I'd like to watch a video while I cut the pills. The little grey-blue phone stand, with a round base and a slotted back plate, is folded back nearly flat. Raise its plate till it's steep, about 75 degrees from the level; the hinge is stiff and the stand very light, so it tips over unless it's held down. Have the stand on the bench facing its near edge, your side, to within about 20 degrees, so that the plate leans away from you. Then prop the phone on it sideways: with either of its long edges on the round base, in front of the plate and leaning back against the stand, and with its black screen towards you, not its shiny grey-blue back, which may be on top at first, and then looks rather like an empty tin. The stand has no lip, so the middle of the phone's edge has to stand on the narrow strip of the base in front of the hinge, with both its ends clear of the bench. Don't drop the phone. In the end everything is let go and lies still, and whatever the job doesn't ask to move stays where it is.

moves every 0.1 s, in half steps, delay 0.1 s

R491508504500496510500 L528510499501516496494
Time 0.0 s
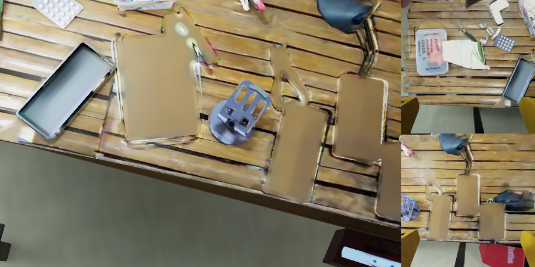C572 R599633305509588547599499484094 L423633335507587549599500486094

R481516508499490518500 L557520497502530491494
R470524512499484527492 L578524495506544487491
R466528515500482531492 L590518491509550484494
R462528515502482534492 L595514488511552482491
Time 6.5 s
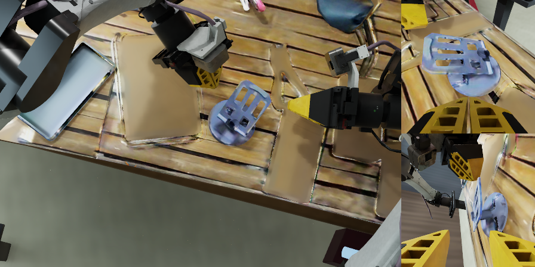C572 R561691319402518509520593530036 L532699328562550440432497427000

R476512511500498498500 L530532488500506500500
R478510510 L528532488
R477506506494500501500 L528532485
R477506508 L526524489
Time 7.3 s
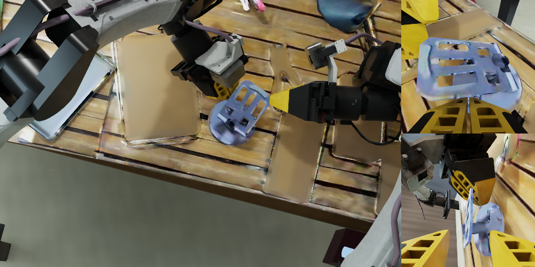C572 R553696322402519507520592535036 L541705325562550439429500429000

R478486494490504502500 L495534495493500507500
R481484496492504502500 L496526499
R483484495494504501500 L496528503
R483482495 L494534503
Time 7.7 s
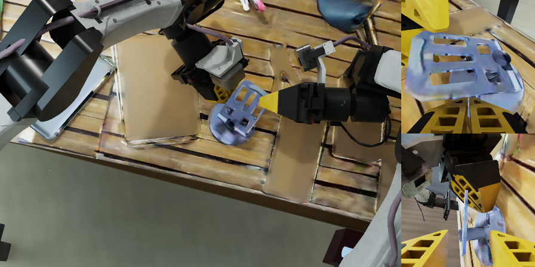C572 R550698322402519507520593531036 L541707324562548437429498429000

R485480495 L493536503
R491478496 L490536502502498508500
R495478497 L490536502502498508500
R499480496 L488536500500500510500
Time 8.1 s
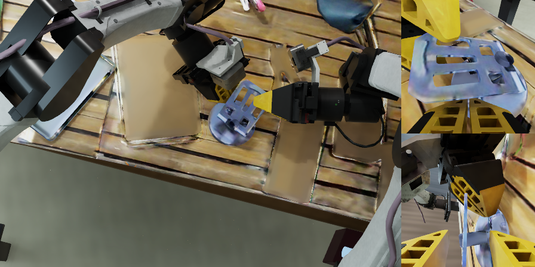C572 R548698322402519507520594529036 L542707325563546437429500429000

R499480496 L484536499500500512500
R499480496 L486536501502500512500
R499480496 L486534501502500510500
R500484498 L486534501502500510500
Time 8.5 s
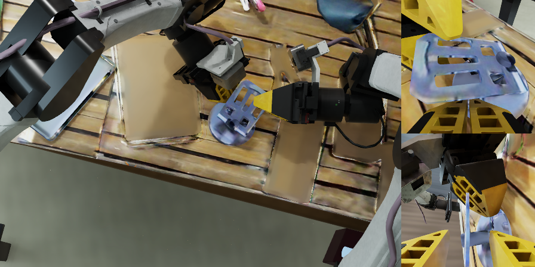C572 R548696322402519507521593529036 L542707325563546437429500429000

R500492498 L488534500502500510500
L489532498500500510500
L489530498500500510500
L489530498502500510500
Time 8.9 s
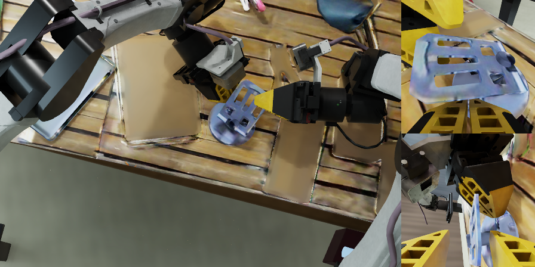C572 R548695322402519508520594529036 L542707325563546437429500429000

L489530498502500510500
L489530498502500510500
L487530498502500510500
L487530498502500510500
L489530498502500510500
L489530498502500510500
L489530498502500510500
R500500500500500500464 L487530498502500510500
R500500500500500500464 L488530500502500510500
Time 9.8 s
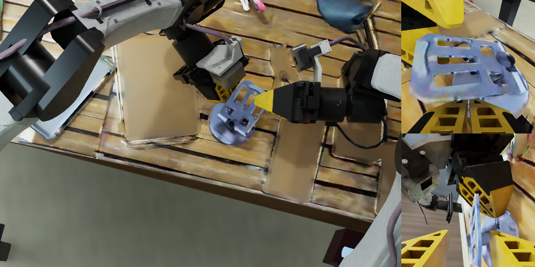C572 R548695322402519508521593529011 L542707325563545437429500429000

R500500500500500500489 L488530500502500510500
L490530500502500510500
L489530498502500510500
L489530498502500510500
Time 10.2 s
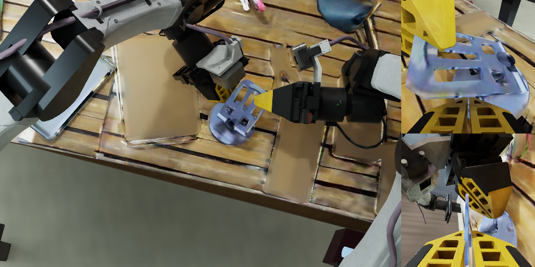C572 R548696322402519508521593530002 L542707324563545437429500429000

R500494498513500493499 L489530498502500510500
R497490494524500485499 L489530498502500510500
R494484491530500478499 L490530500502500510500
R492486489532498476499 L488532500502500512500
R492488489532498476499 L490532500504500511500
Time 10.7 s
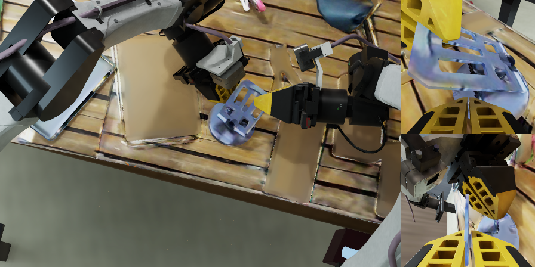C572 R547693321405527512530584545002 L542706324563545437429499429000

R491490487532500476499 L490532500504500509500
R491490485534500475499 L490532500504500509500
R491492485532498476499 L488532500502500512500
R489494486532498476499 L488532500502500512500
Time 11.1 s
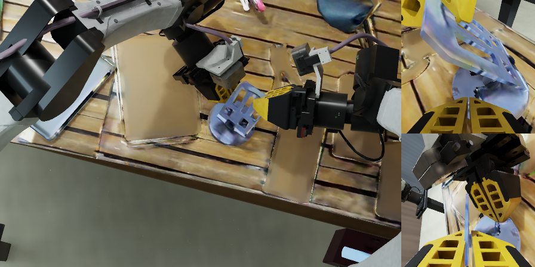C572 R546690319409536519540569561002 L542706324563545437429499429000

R489494484534498475499 L490532502504500511500
R489496484534500475499 L490532500504500511500
R489498484534498475499 L490532502504500511500
R492502489521498482499 L490532502504500511500
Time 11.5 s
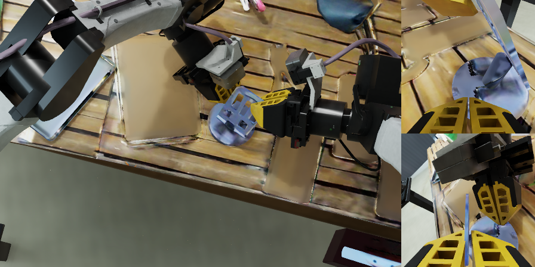C572 R544688316414543528548549573002 L542706324563545436429499429000

R492504489519498484499 L488532502504500511500
R492504489521498484499 L490532502504500511500
R491504487523500483499 L490532502506500511500
R492506489523500481499 L491532504506500511500
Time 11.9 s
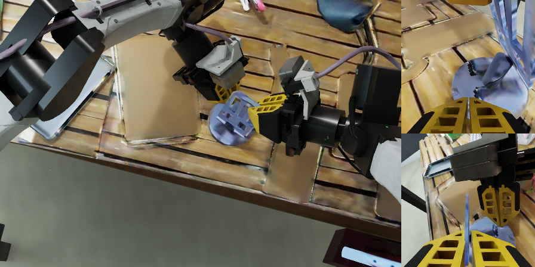C572 R543687314418547533552535578002 L542706324563544436429499429000

R491506487523500481499 L489532504506500511500
R492508489521498482499 L489532504506500511500
R495510493514498487499 L489532504506500511500
R497510496507498493499 L490532502506500511500
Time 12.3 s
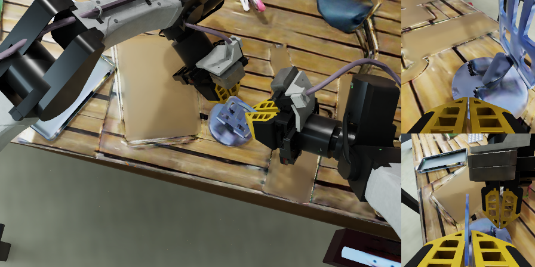C572 R542687312422549539554522581002 L542706324563544436429499429000

R500510498503498495499 L490532502506500511500
R500510500 L491532504506500511500
R500510500 L489532504504500511500
R500510500 L489532504506500511500
R500510500 L491532504506500511500
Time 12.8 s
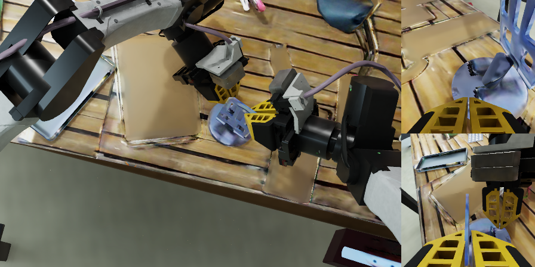C572 R542687312422549539554521582002 L542706324563544436429499429000

R500510500 L490532502506500511500
R500510500 L490532502506500511500
R500510500 L490532502506500511500
R500510500 L488532502504498511500
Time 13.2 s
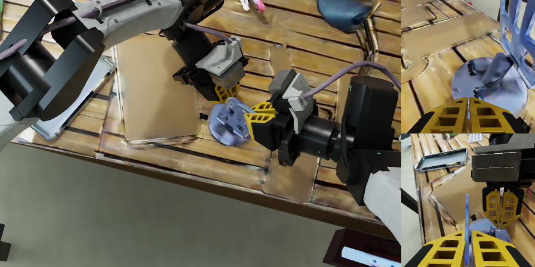C572 R542687312422549539554520582002 L541706324563544436429499429000

R500510500 L489532504504498511500
R502510500 L488532502504498511500
R502510500 L490532502506500511500
R502510500 L488532502506500511500
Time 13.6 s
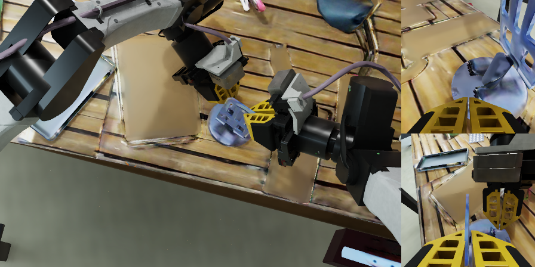C572 R542687312422549539553519582002 L541707324563544436429498429000

R503508504494500501499 L489516504506500511500
R505508505489500504499 L489502504506500511500
R505506505488502502499 L480484512506500511500
R507504505490504502499 L474468521508500509500
R507500505490506500499 L467452529511494506514
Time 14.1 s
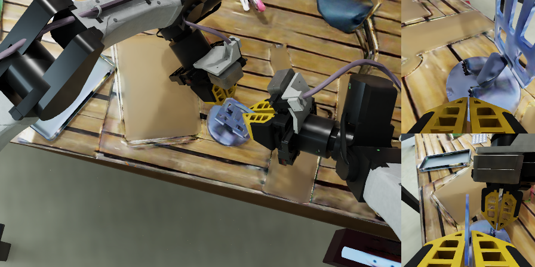C572 R541687312420547537551520584002 L538706323559547434429491430000

R507498505488506500499 L461440540513486504507
R509496506488496500499 L450430536510474508506
R510492510490486500499 L447420531510462512500
R510492510494478501499 L451402520507456515510
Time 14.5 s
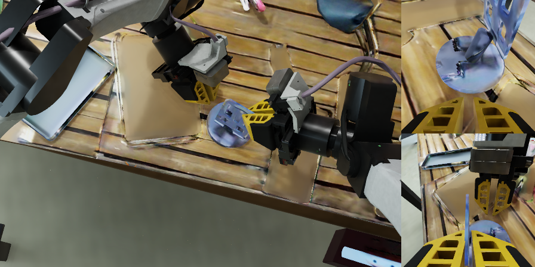C572 R541686312419549532546521586002 L529708326560555442437488424010

R510494508496474503499 L453396511501454518507
R510494508498472502499 L457394510501452514510
R509494513502470502499 L455400511501450514508
R511496514504470501499 L453404511501450514511
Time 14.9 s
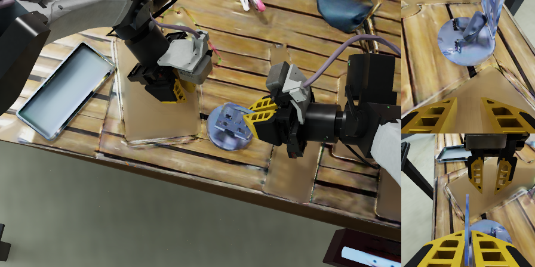C572 R541686311414549515530526592002 L519703325562565456457481412024

R512498518508470500499 L453408511501450514507
R512498518510482498499 L456412513502450512510
R511500516510492498499 L456414513504450511508
R511498514505500495499 L453418511504450511511
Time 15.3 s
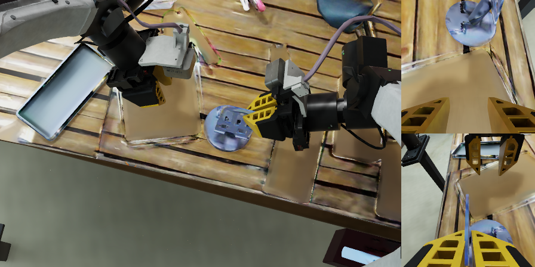C572 R541687311412547503517524596002 L509699325559575470483476405038

R511500516 L453420511506450511507
R511500516497504494535 L454424513506450509510
R513500516497504494535 L454426513506448509507
R511496514497504496520 L452430513506448511511
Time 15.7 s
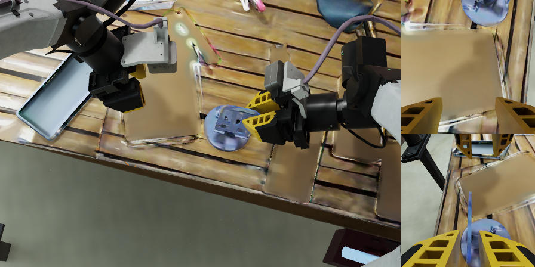C572 R542688312413549503516523596035 L500695324553583484509476403052

R507488513 L449432510506450511508
R522478506 L449436508508450511510
R539470501497504505500 L447440508508450511507
R549466503503502504506 L447444508509450513510
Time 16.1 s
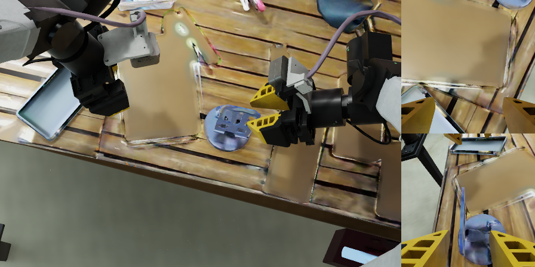C572 R546685312413550503519527594036 L490693324542591496534480408066

R552468504509498502506 L447446508509450513507
R551468502513496502506 L447448510510448512511
R551472502512496500500 L449450510510450510508
R533482504512494500500 L467452510511462502500
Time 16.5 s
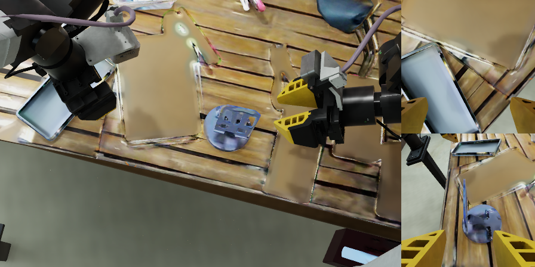C572 R555680312413549504520528594044 L480691323527596504557487419080

R515492505512494500500 L469456508511464502507
R502500502508496500500 L469456506511466502507
L468456504510468500500
L483456507511476494500
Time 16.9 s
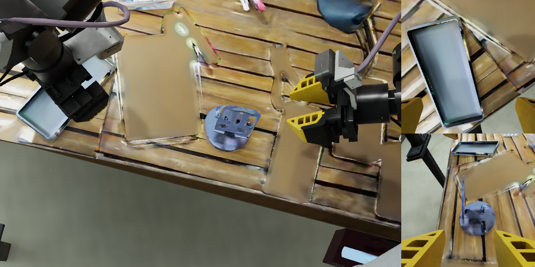C572 R557679313413549504518523596044 L473691323517598508569494428087

L487458507511478494508
L489458504511480494508
L487458505511480494500
L489458504511482494500
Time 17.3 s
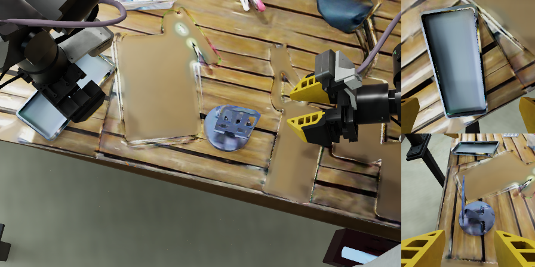C572 R557679313413549504518523596044 L470691323512599510575498434094

L489460504509482494500
L489460504509482494500
L495460505510484490500
L502458508512488488500
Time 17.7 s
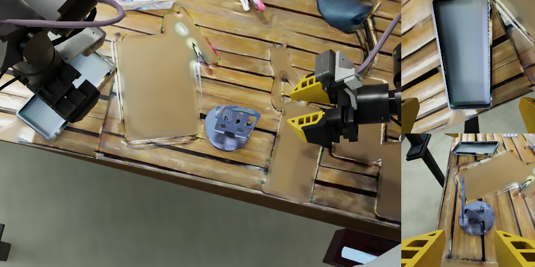C572 R557679313413549505518523596044 L467691323506599510579501439094

L505458507511492486500
L505458505511494486500
L507458505511496484500
L507460505511496484500
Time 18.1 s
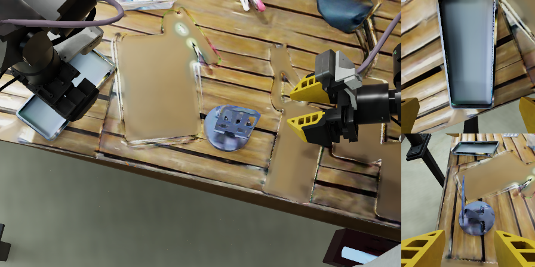C572 R557679313413549505518523596044 L467690323506599512581502441094

L509466504508496486500
L508478500504498491500
L508488500501500494500
L506492501
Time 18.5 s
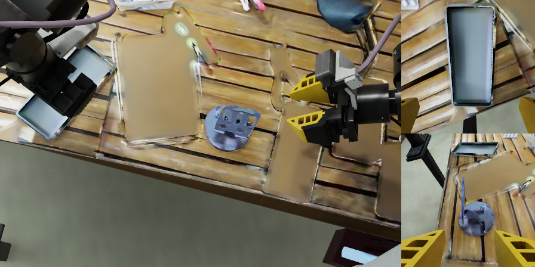C572 R557679313413549505518523596044 L467687323509598516582501443094

L506494501
L504494501
L504496501
L503496504
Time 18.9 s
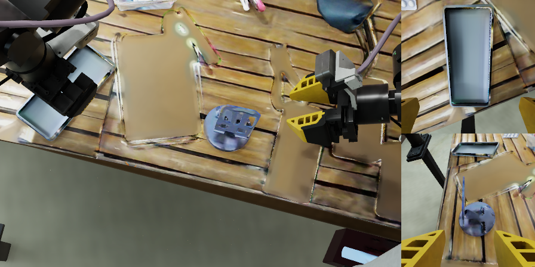C572 R557679313413549505518523596044 L467686323511598515582500443094

L503496504
L503496504
L503496504
L501496504
L501496504
L501496504
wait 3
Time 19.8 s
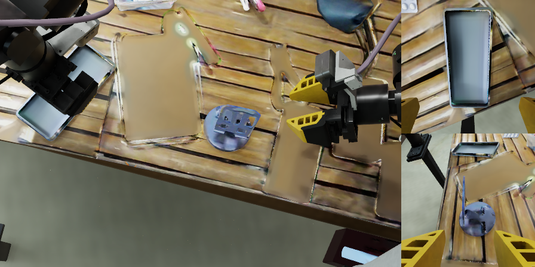C572 R557679313413548505518523596044 L468686324511598516582500442094

hold
L502532502
L503560504
L497562494
L486582478490498510500
L489586484491498508500
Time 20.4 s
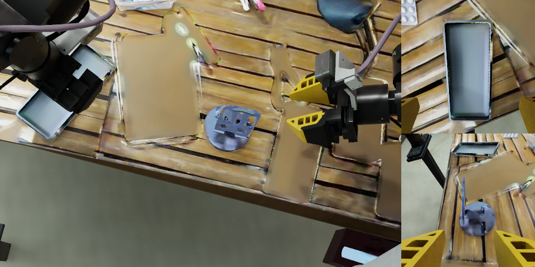C572 R557679313413548505518523596044 L470690327515597520582499442094

L488584482489498508500
L486580478488498510500
L486570478490498510500
L486564478489498508500
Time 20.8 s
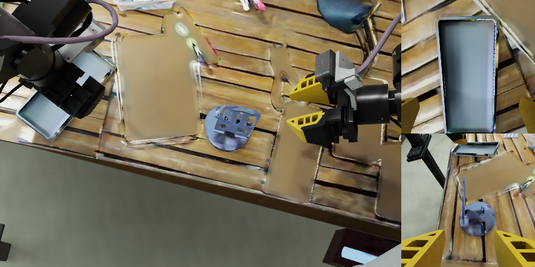C572 R557679313413548505518523596044 L470698327515597520582499442094

L485556476489498508500
L486550478489498508500
L486550478491498508500
L486550478491498508500
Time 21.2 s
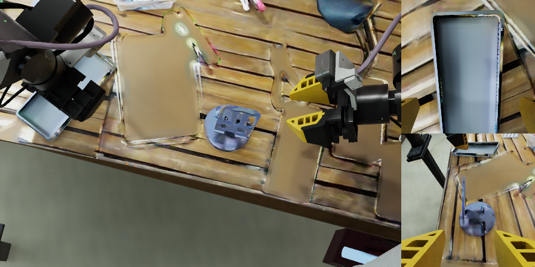C572 R557679313413548505518523596044 L470702327515597520582499442094

L483552477489498508500
L485552476489498508500
L485546476489498508500
L483540475489498508500
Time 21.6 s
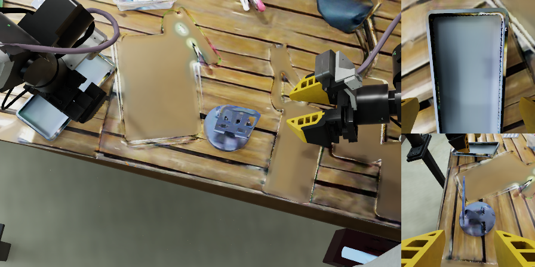C572 R557679313413548505518523596044 L470704327515597520582499442094

L485534476491498508500
L485534476491498508500
L486534478491498508500
L486534478491498508500
L486526482493498507500
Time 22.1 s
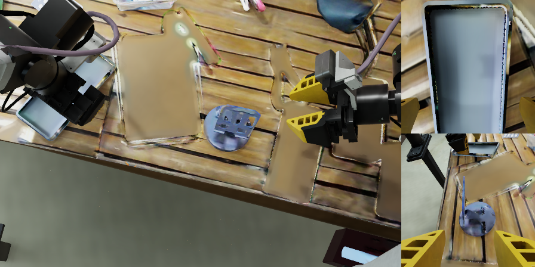C572 R557679313413548505518523596044 L469707326513598518582499443094

L492514491
L497504496
hold
hold
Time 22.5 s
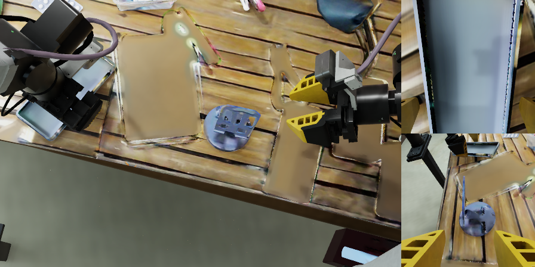C572 R557679313413548505518523596044 L468709324512598516583499444094

hold
hold
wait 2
L500500500500500500460
L500500500500500500460
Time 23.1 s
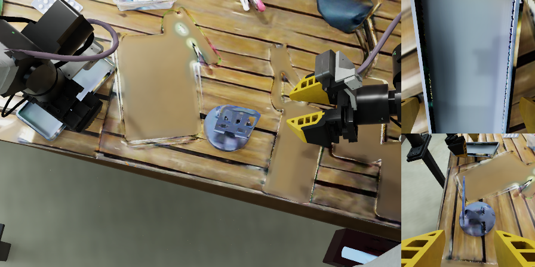C572 R557679313413548505518523596044 L468709324511598516582500443076

L500500502500500500460
L498500500500500500460
L500500500500500500460
R493474495510492490500 L500474500
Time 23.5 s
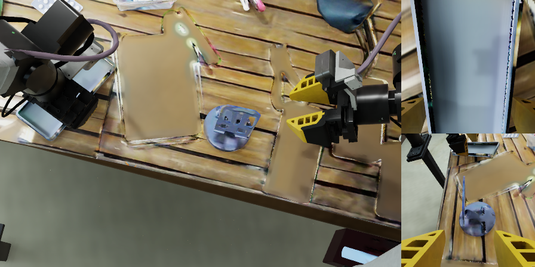C572 R557679312413549505518523596044 L468709324511598516582500443076

R484450489523484481500 L502446500500502498490
R479430486534478473500 L516422499498506490490
R477420488541474468500 L536404507503512481490
R480422492542474465500 L562392515506520466490
R480428492540474466500 L577388510506528456490
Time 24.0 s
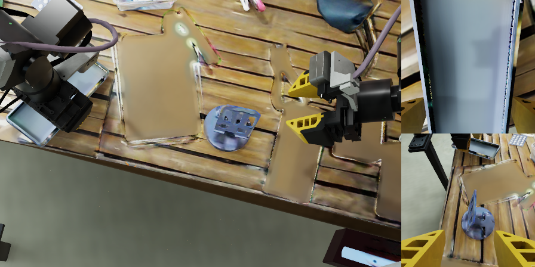C572 R553668310419558505509505599044 L468702321510599509581497442077

R482432491540474466500 L583394498501534451490
R482434491542474463500 L586398490496536450490
R484436491542474463500 L589398487496538448490
R484436489542476463500 L589396485496538446490
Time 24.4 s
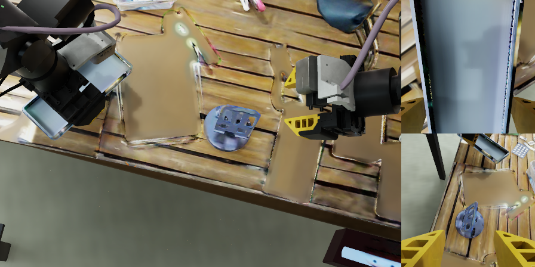C572 R549658308428569507495486599044 L477692320528596502571481432077

R484438491542476463500 L590398481496540446490
R484440489542476463500 L589398477496540446490
R486444490542476463500 L589402475493542444490
R488446490542478463500 L587406473491542445490
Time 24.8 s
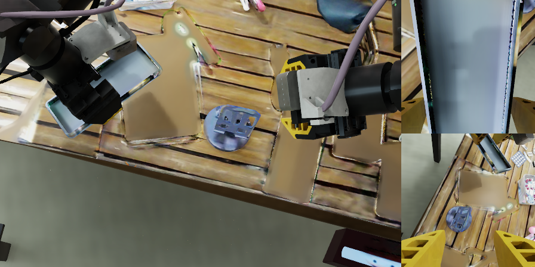C572 R545649305438577512479468592044 L487683317546588492554465423077

R488446490542478463500 L587412473490542447490
R488446490542478465500 L584414470490542447490
R490448492544478465500 L584414470489542445490
R491450494544478465500 L581412468489542443490
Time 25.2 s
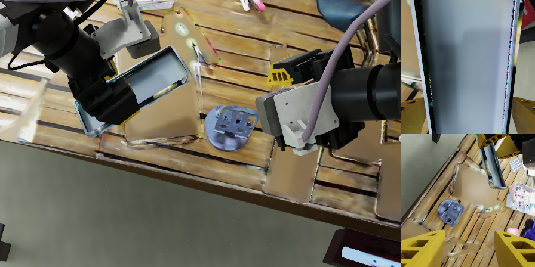C572 R541643303448583519461457581044 L497677314559578478533452418077

R491450494546480463500 L581414466489542443490
R491452496546480465500 L579412465489542443490
R500462502536488473500 L560422472491532453490
R510470510525496483500 L554424475491528455490
